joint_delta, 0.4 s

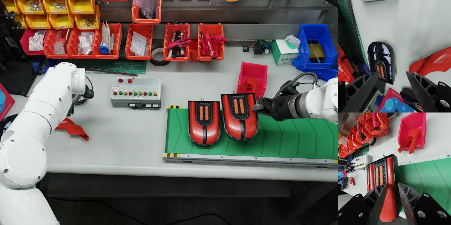R joints 24 -18 -16 -84 155 60 -30, 525 -283 154, 44 49 -76, -4 -83 -56, 24. L joints -31 -63 60 -57 -36 20 -51, 649 388 95, 38 33 -86, -91 1 -41, 60. Camera -9 -12 965, 56 2 -83, -2 -100 -4

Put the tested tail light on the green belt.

R477514494508445493564489 L500500500500500500500501
